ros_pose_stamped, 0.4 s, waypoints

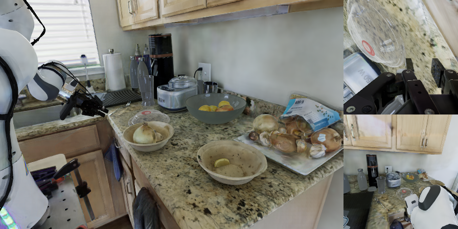R 348 486 69, 76 -17 -63, -42 60 -68, 30. Camera 122 -482 412, 51 78 -37, 83 -56 -5
pose: {position: {x: 0.3483, y: 0.4859, z: 0.0693}, orientation: {x: -0.364, y: 0.826, z: -0.258, w: 0.345}}
gripper: {position: 0.0299}

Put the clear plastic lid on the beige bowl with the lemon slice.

pose: {position: {x: 0.3800, y: 0.4506, z: 0.1046}, orientation: {x: -0.232, y: 0.905, z: -0.180, w: 0.309}}
gripper: {position: 0.0395}
